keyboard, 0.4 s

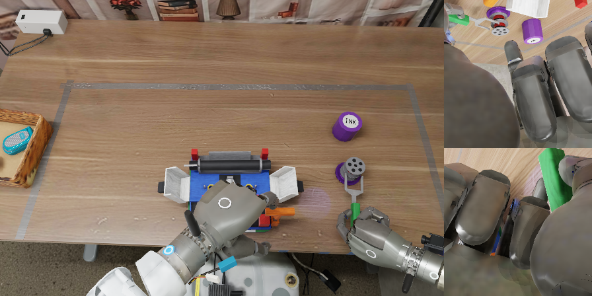R 303 723 183, 13 48 87, 98 6 -18, 13, tips -57 -152 227, -57 -174 229, -30 -138 134, -6 -138 134, 8 -149 123. L 73 580 126, 35 93 6, 20 -14 97, 57, tips -72 132 223, -72 202 224, -35 150 122, -17 156 123, 5 158 114. Camera 778, -1 90 44, 100 1 0

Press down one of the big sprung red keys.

R> a2 s11 x13 L> z3
